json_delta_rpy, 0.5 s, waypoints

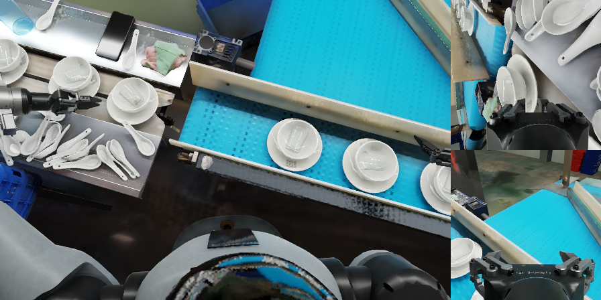R 302 -474 216, 78 29 -55, 36 -93 1, 102. L 496 368 22, 17 -81 -56, -14 55 -83, 23. Camera 98 10 883, 26 -2 -97, -6 -100 0

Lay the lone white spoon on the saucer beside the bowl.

{"left": {"position": {"x": -28.5, "y": -31.5, "z": 49.5}, "rotation": {"roll": 16.4, "pitch": 2.5, "yaw": 7.5}, "grip": 0.31}}
